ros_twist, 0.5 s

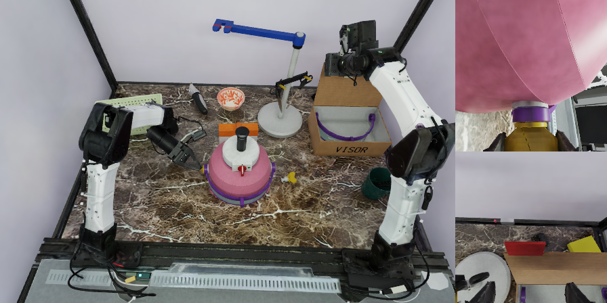R 554 -297 277, 76 0 -66, 1 -100 1, 62. L 258 147 96, -51 -80 -32, -49 -3 87, 41. Camera -198 36 863, 56 2 -83, 4 -100 0

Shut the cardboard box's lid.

right_twist: {linear: {x: 0.012, y: 0.002, z: 0.000}, angular: {x: 0.00, y: -0.01, z: 0.00}}
right_gripper: {position: 0.062}
left_twist: {linear: {x: 0.000, y: 0.000, z: 0.000}, angular: {x: 0.00, y: 0.00, z: 0.00}}
left_gripper: {position: 0.031}
